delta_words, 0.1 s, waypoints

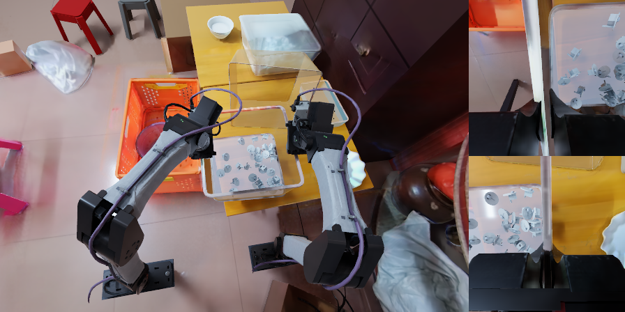R 235 671 360, -8 81 58, 99 3 10, 6. L -45 689 324, 7 92 38, 99 -10 8, 8. Camera 844, 7 90 42, 100 -8 0

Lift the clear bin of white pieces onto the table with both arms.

R right 67 down 13 away 35 tipaway 3 ccw 3 tipleft 3 close 6 L right 69 down 3 away 14 tipaway 1 ccw 5 close 8
